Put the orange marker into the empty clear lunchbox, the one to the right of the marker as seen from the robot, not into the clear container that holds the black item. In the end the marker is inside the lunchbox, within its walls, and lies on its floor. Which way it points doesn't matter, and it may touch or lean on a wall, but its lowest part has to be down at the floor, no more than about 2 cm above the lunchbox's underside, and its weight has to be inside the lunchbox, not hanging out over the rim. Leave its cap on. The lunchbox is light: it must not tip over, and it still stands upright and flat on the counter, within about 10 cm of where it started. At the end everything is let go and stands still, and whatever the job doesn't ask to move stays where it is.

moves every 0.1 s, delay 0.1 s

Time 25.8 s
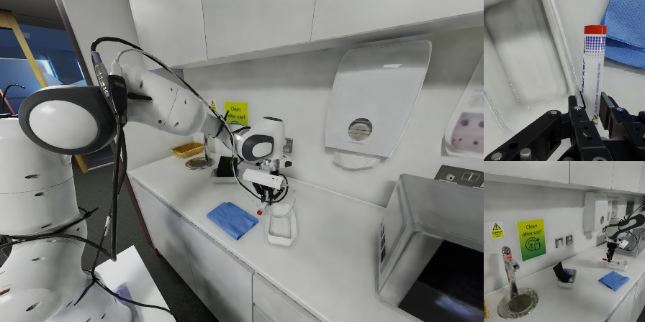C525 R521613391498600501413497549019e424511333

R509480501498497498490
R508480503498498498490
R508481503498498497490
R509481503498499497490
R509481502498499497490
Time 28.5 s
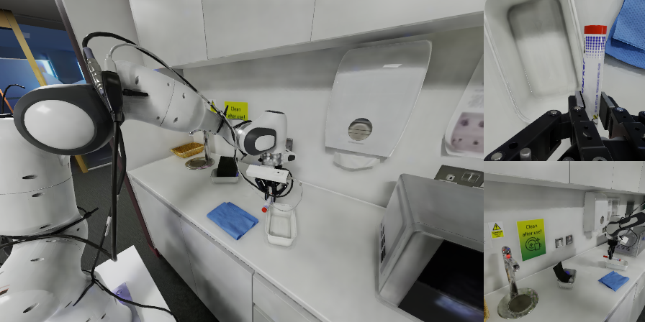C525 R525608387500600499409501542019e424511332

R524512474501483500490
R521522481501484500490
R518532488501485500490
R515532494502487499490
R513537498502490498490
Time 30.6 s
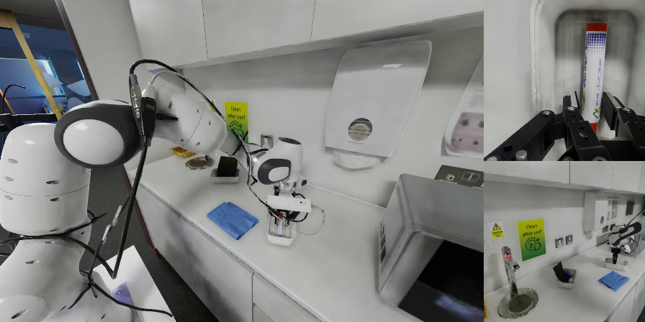C525 R535626378499600499403499522029e433517333

R496432499502498499512
R495439498501498500540
R495450498501498500540
R496471498501498500540
R497487498501498500538
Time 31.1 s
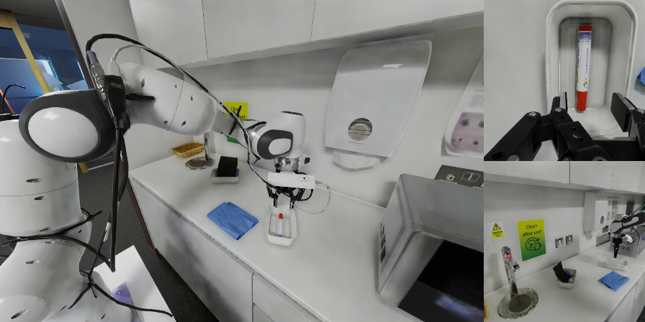C525 R535605378500600499403500522057e428513331

R498498498501498500530
R498501498501498501522
R498501498501498501513
R498501499501498501505
R498501499
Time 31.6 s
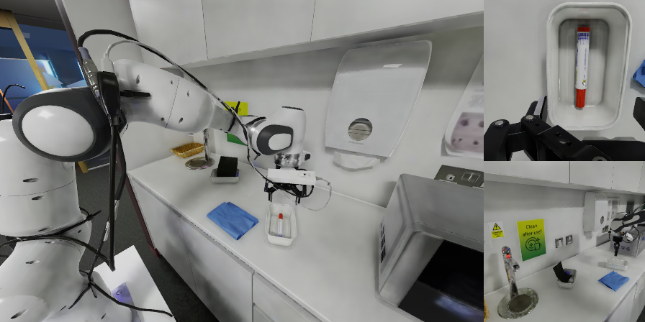C525 R534604378500600499403500522087e428513330

hold
hold
hold
hold
hold
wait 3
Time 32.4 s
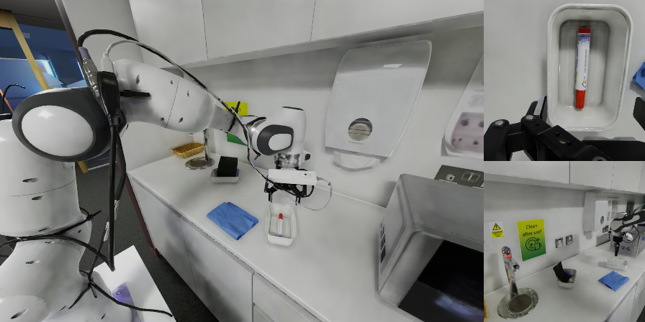C525 R534604377500600499402500520087e428513330

R498501501
R498501502
R499500502
hold
hold
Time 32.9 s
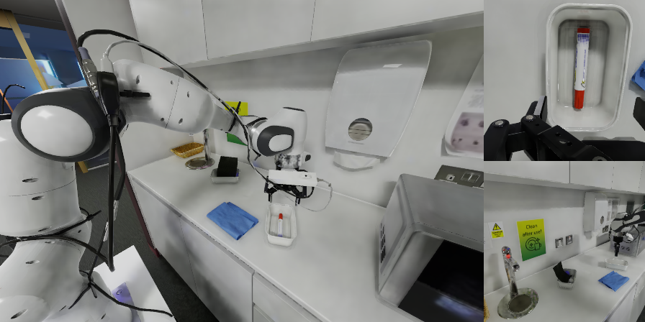C525 R534604377499600500402499521087e428513330

done
